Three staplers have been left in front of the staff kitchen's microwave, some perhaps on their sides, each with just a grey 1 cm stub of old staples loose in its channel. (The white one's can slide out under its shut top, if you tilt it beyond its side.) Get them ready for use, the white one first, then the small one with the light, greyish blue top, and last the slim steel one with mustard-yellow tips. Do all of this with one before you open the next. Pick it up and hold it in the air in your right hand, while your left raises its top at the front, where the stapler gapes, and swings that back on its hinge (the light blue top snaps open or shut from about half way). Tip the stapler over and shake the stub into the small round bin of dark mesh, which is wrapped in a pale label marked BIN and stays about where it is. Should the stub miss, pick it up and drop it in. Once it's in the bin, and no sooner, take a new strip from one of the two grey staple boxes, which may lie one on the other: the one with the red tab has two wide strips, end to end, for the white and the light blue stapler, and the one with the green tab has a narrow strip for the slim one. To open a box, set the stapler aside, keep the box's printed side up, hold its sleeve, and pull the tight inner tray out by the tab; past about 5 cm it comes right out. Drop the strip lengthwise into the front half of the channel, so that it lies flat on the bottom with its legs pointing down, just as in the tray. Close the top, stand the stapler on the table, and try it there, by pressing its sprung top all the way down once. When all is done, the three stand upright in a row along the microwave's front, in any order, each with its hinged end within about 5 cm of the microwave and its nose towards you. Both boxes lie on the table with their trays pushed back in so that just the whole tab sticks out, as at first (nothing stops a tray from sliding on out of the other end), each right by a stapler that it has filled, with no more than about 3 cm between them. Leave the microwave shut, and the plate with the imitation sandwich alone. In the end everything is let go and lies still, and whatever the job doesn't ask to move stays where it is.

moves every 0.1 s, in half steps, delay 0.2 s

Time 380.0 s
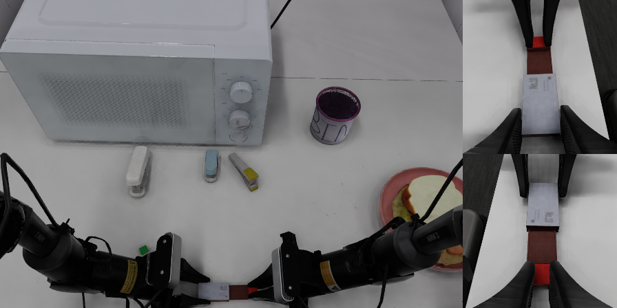C557 R510677295425566499500500600012 L492677295579561500500500400030

R468498502
R472500502
R476500501
R484500501
R492500500
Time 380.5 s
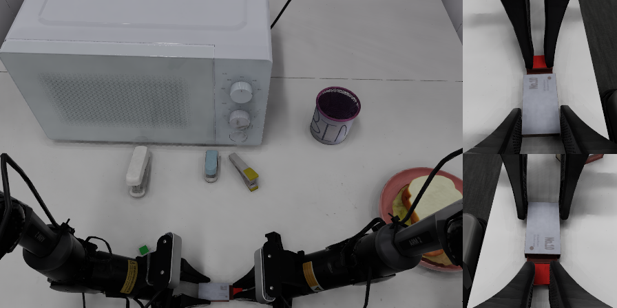C557 R504677295425566499500500600012 L493677295579561500500500400030

hold
hold
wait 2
R498500502502500500516 L500490500
R498498502502500500516 L500480500
R504496500500498500510 L500470500
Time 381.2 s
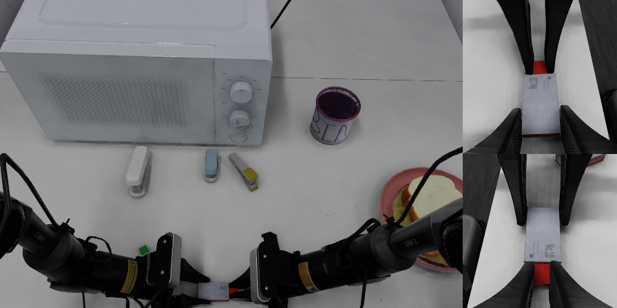C557 R503677295425566500500500600014 L492677295579562500500500400030

R508490500 L502462498
R522478501 L502470496
R534466502 L500484494
R538464502 L500494494
R534470498 L500498496
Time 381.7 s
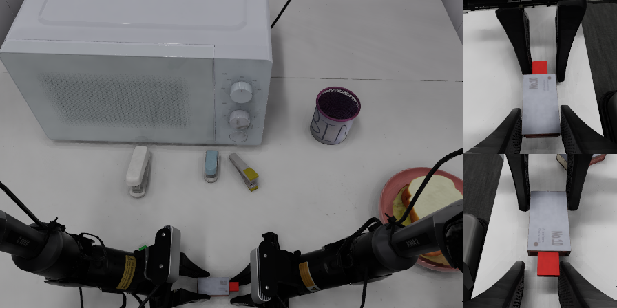C557 R504676295425566499500501600026 L492672296579562501501501400030

R522480495 L501498514500492498490
R512486495 L504498532500482498490
R508490496 L508496570500456498490
R506490496 L510496602500434498490
R506490496 L509496616500422496504
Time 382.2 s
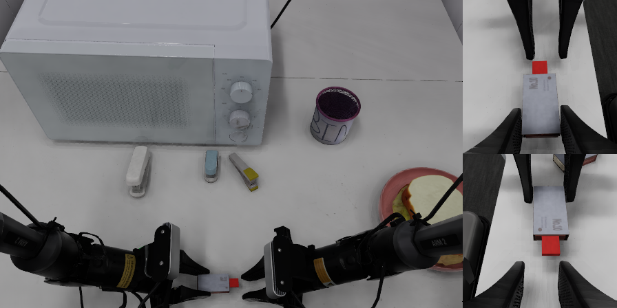C557 R508672296426567499500500600026 L493671298578562505507500400030

R504490496 L507496616502418496500
R502492496 L503498610502418498490
R502494498 L500502606500420498490
L500506602498426498490
L500508598498432498490
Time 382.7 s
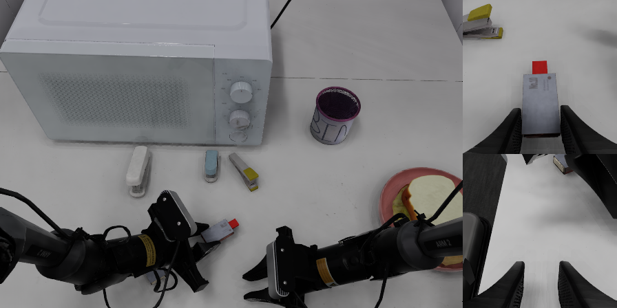C557 R509671295425566499500500600026 L494671320565561545557500418030

L498516574498450500504
L499524550498466500500
L499530524498482502490
L501532510500492502490
L502524504
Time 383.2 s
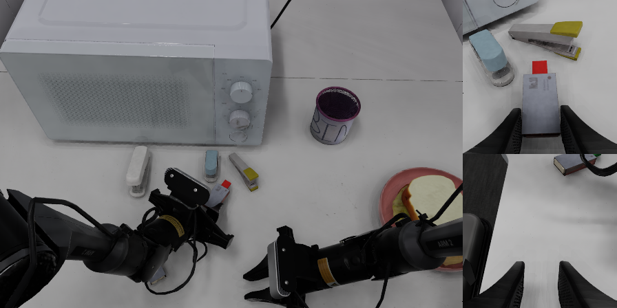C557 R509671295425566499499500600026 L494673336544561566583500445030

L504514506
L504504508504500498504
L504500506
L504500506504500498490
L504500506
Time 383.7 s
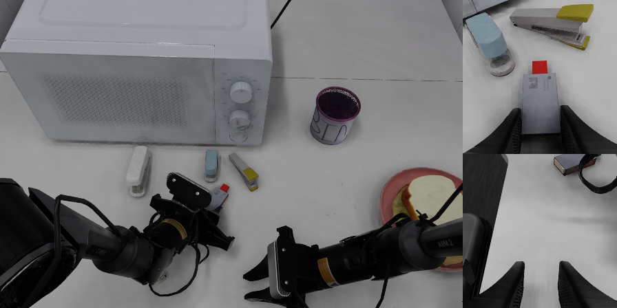C557 R509671295425566499499500600026 L494677336541562566585500447030

L504500506
L504500504
L502500502500500500514
L502500500500500500513
L500500500500500500507
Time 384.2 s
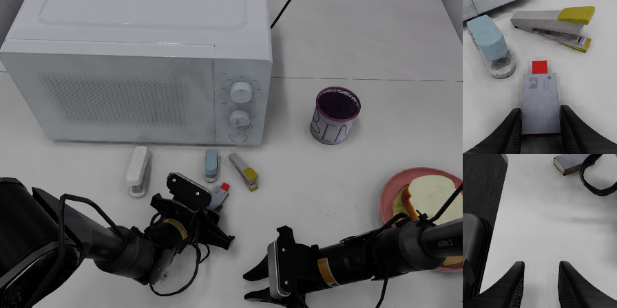C557 R509671295425566499499500600026 L494677337542561567585500447032

hold
hold
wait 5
R501500522502512500511 L496494492
R505500544502524500511 L493488486
R511498585502550502505 L484478473
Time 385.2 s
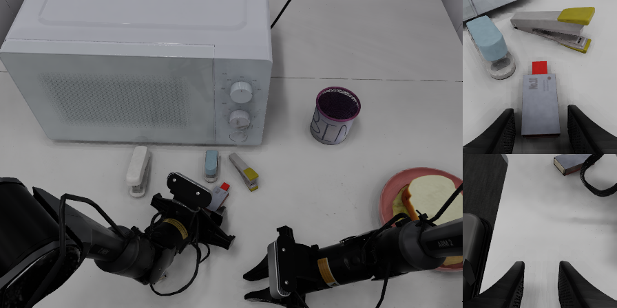C557 R509671295425566499500500600029 L494677337542561567585500447042

R519500619502572502500 L476468463
R524502633502584502500 L462460460498500502500
R528504631502588500500 L452454463494500504500
R525506623500584500500 L429444456487500509500
R523506615500580500500 L407436447481500515500
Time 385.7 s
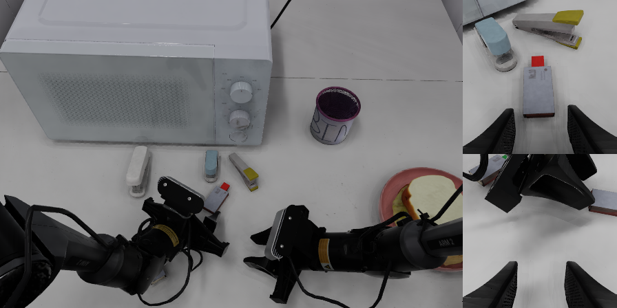C557 R512670316431563535545501589037 L490670331543561567584500446042

R523506611500574500500 L392432438477502519500
R523506609498570498500 L388434431473504522500
R517508581498552498500 L383436427471506522500
R511510553496534498500 L381440425467506522500
R503512524496514498500 L379444421463504524500
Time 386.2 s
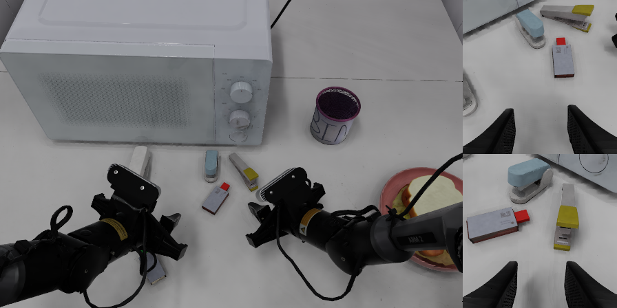C557 R517669337454562564582500558037 L473655322537572559584501446042

R496512508496504498500 L381444421461506526500
R494510500 L394458430462508528500
R494508500 L406476437462510528500
R492508500 L437494456471508520500
R494508500 L462502472481506513500
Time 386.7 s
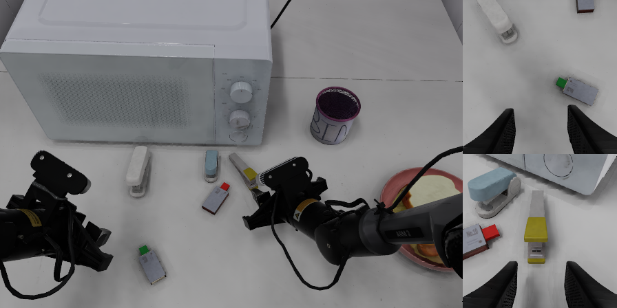C557 R519670342461562568587501549037 L449643309525589539584500445042

R494506498 L481502487490504507500
R496504498 L492500494494502504500
L494502494
L496502494
L496504494
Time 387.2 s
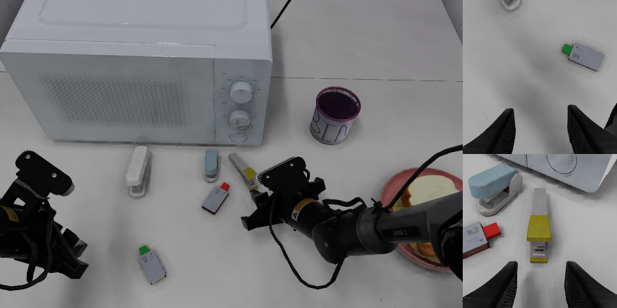C557 R518671342462563567587501549037 L443642305520593529582500443042

L496504494
L498502496
hold
hold
hold
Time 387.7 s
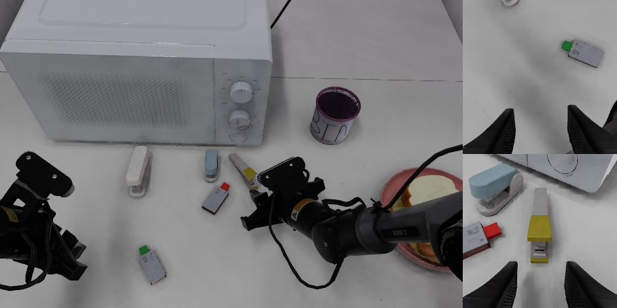C557 R518671342462563567587501549037 L443642304519594528582500442042

hold
R496504504
R494508508
R487516519
R483522525
R482524529
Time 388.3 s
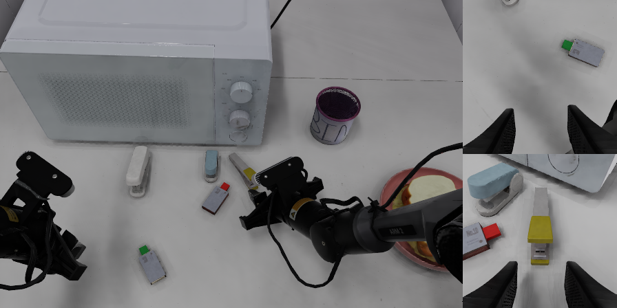C557 R517672343462563567587501549037 L443642304519594528582500442042

R484526527
R487518521
R491512515
R496504508
R498500504
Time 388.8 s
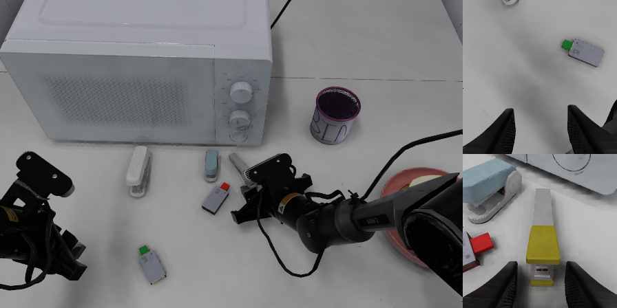C557 R514677348462564567587501549037 L443642304519594528582500442042

hold
hold
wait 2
R502500500500500500470
R502500500500500500470
R502500500500500500484
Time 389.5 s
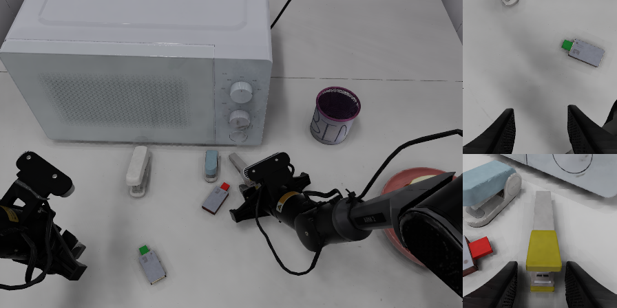C557 R513677348462563567587501549023 L443642304519594528582500442042

R502500500500500500490
R502500500500500500490
R502502500500500500490
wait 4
R500490500 L518498505498492494500
R500480498 L539498508493482488500
R505456488506490496490 L579496513480460475500
R513430477510478491490 L609494520472442464500
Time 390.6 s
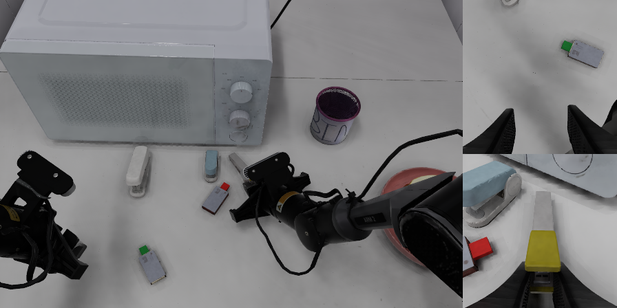C557 R513677348462563567587501549018 L444642304520594527583499444042

R520414461521458483490 L625492521465428456500
R527412450527442478490 L629490520463420450500
R529424444531434474490 L625490521463416448500
R529434442530432472490 L621490521461416448500
R527440442530430472490 L619488521461416448500
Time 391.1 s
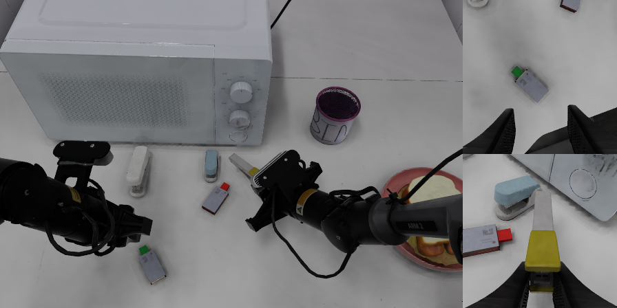C557 R517663340450561561568484572018 L467642308534592517594467491042

R525444442531430474490 L617486521461418448500
R526452440529432476490 L620486523461416448500
R526460436527436476490 L620486525461416448500
R519472451519454485490 L624486527461416448500
R512482465512472493490 L626484529461416448500
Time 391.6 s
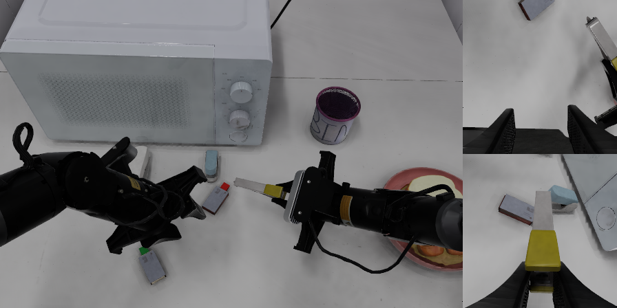C557 R523655330437562546526460588018 L489641311551584517571447547042

R503486484506488500490 L622484527465424452500
R500486494 L616484527467432458500
R498486498 L581488519478454469500
R498486500 L551490513489472481500
R498488498 L522492507497488490500
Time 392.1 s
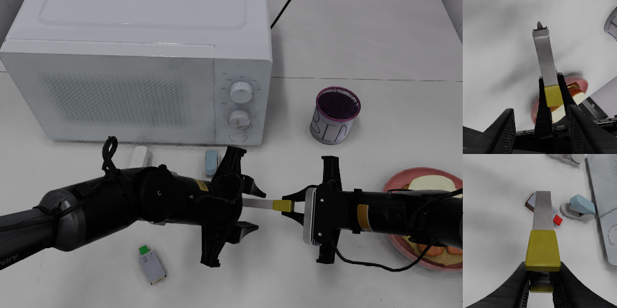C557 R525653324434564539508454589018 L514641316563573528519451585042

R498488500 L510492505500492494500
R500490500 L504492504
R500494500 L504492502
L504492502
L504494502
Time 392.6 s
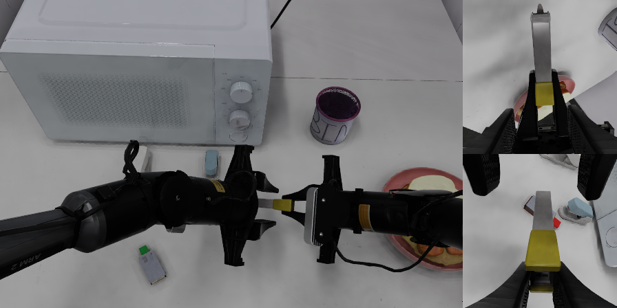C557 R525652324433563540508453588018 L518640317564571531509454588042

L502494502
L502496502
hold
hold
hold
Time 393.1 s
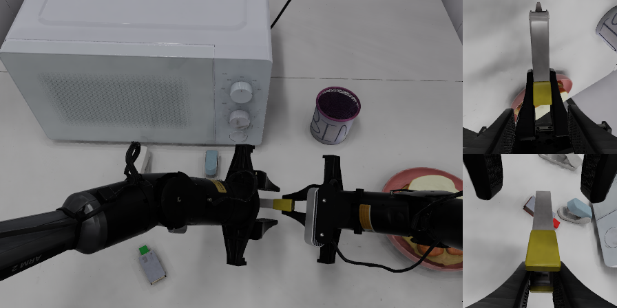C557 R525652324433563540508453588018 L518640317564570532508453588042

L504502502
L508506506
L519518509500502500500
L527528512
L529532512498502498500
L529530512
L521522509
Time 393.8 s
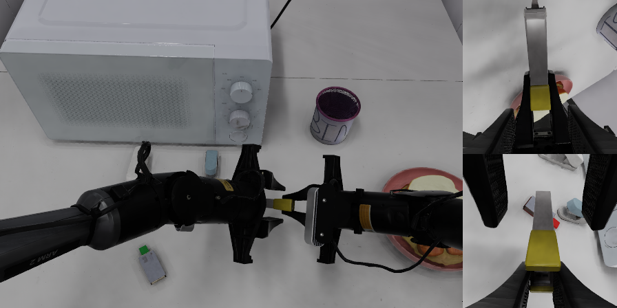C557 R525652324433563540509453588018 L522643319564570531509452587042

L512514505
L506506502
L504504502
L502504500
L502504500
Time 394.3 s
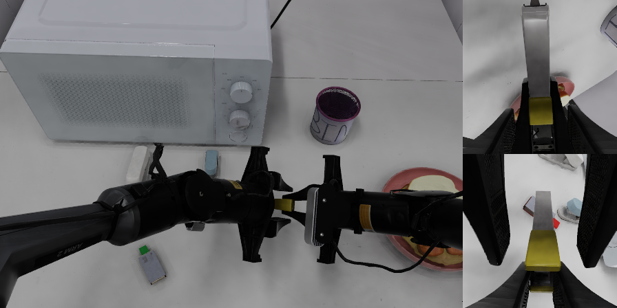C557 R525652324433563540509453588018 L524645320565569531509452587042

L500504500
hold
L500502500500502500475
L500502500500502500475
L500502500500500500488
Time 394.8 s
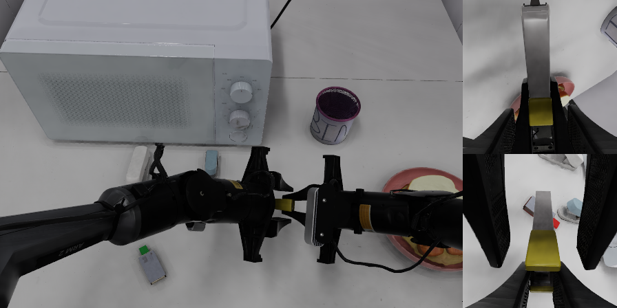C557 R525652324433563540509453588018 L524646320565569531509452588035

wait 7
L496498498500502500500
R500500502500500502490 L492494496500502498500
R500502502500500504490 L485488491498506496500
R500504500500500506490 L479480483498508494500
R502506500500500508490 L473476482498510494500
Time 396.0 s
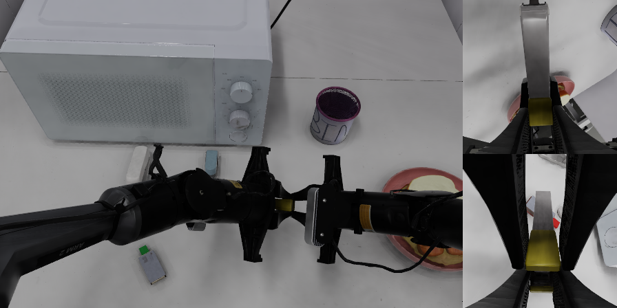C557 R525652324432562540509453588018 L524645320566568531509452587019

R504512502500500508490 L467476482498510492500
R508516504 L463478484498510492500
R512518505498504504490 L461482486498510492500
R514520505498504504490 L459484488498510494500
R514518505498504504490 L457488491500510494500
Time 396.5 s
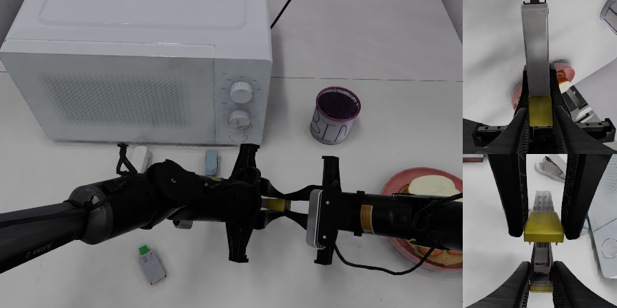C557 R523651324427556539510452587018 L520641318571565526511452587019

R512516505498504504490 L455492493500510494500
R510514503498504506490 L454494495500510494500
R508512504498504506490 L454496497498508494500
R506512502498502508490 L452498501498508494500
R504510502498502508490 L452502503500508494500
